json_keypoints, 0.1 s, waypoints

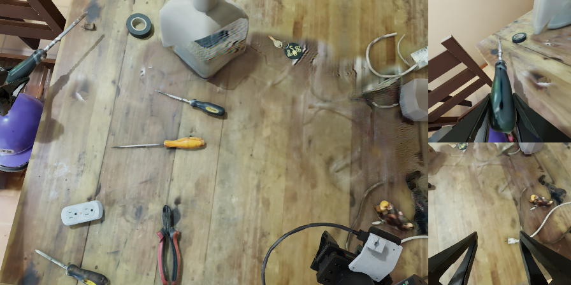R 337 -442 172, 58 -16 -80, -27 -96 0, 67. L 631 318 94, 81 -35 -46, -51 -82 -27, 36. Camera 385 -163 744, 21 -1 -98, 11 -99 4
{"right": {"points": [267.4, -422.9, 268.0, 348.9, -399.8, 172.4, 325.6, -484.0, 172.1]}, "left": {"points": [533.7, 359.6, 149.8, 617.4, 294.9, 86.7, 645.5, 340.5, 101.8]}}

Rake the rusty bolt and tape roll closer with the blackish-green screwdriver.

{"right": {"points": [267.4, -422.7, 268.0, 348.4, -399.2, 172.0, 325.1, -484.1, 171.9]}, "left": {"points": [564.4, 391.1, 151.2, 664.4, 348.2, 99.6, 673.0, 364.9, 106.3]}}
